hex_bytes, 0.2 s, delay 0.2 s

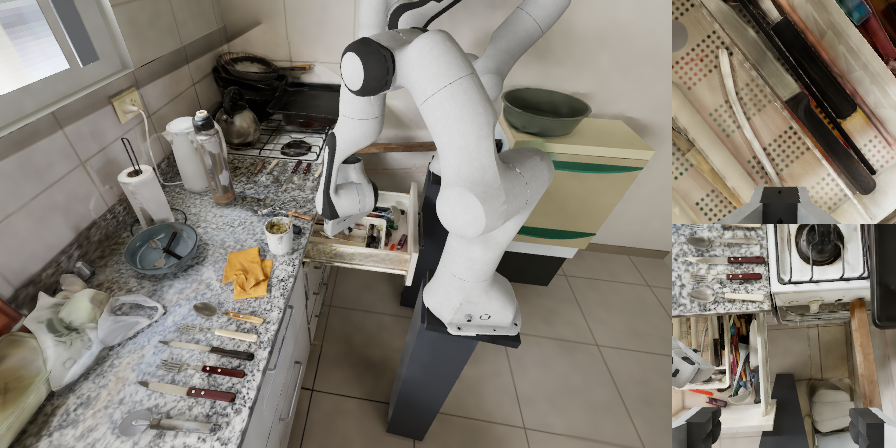R 112 401 1147, 0 100 -1, 23 1 97, 75. L 46 791 856, 2 100 0, 75 -1 66, 0. Camera 694, 0 67 75, 100 0 0

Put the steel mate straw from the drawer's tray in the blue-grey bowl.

8008008008008008000108537DD8078247FB641FFF
